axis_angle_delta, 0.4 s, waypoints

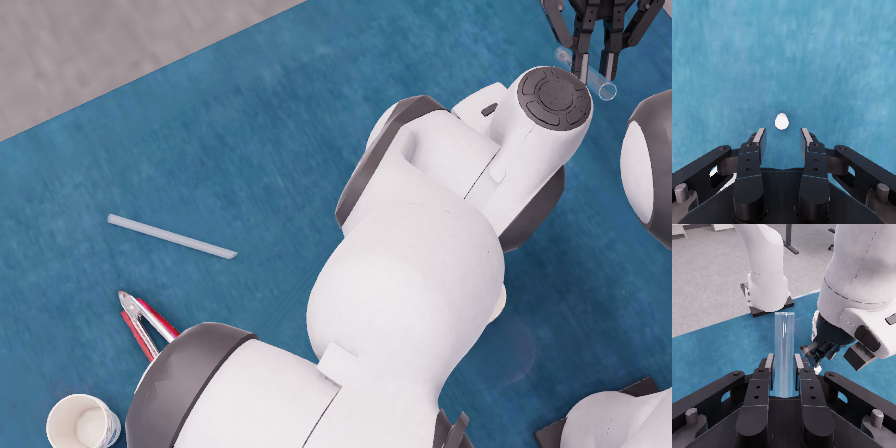R 397 -358 265, -70 31 -64, 40 92 0, 19. L 339 -230 94, 1 0 -100, 11 -99 0, 36. Camera 128 83 1112, 25 -12 -96, -42 -91 0

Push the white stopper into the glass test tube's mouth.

right position: 0.0 0.0 0.0; gripper: 0.0
left position: -0.1 0.2 -0.2; rotation: -0.14 0.12 -0.98 0.1; gripper: 3.6
